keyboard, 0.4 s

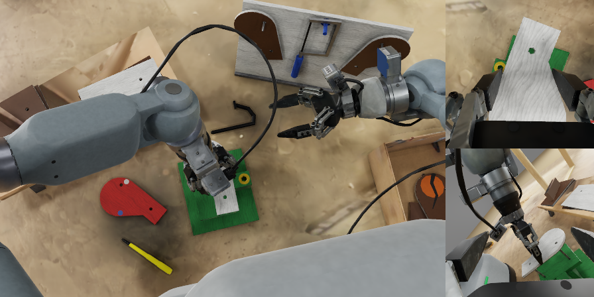R 96 846 254, -97 13 -20, -6 65 75, 101. L -6 989 153, 27 93 -26, -84 10 -53, 64. Camera 1191, 0 97 23, 100 0 0

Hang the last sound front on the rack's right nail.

L> d5 r30 w19 i21 e11 l15 x40
